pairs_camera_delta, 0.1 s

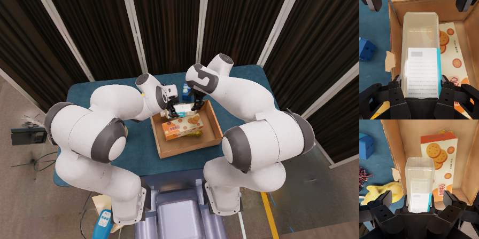R 62 -92 1092, -39 48 78, 15 87 -46, 85. L -19 -48 1142, 43 39 82, 14 86 -48, 49. Camera 1155, -1 -47 -88

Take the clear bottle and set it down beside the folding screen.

R: position x=-2 y=-2 z=+0 rotation rx=-0.2 ry=-0.9 rz=+0.0 | L: position x=+1 y=-7 z=-5 rotation rx=+1.0 ry=-0.6 rz=-0.9 grip=-40
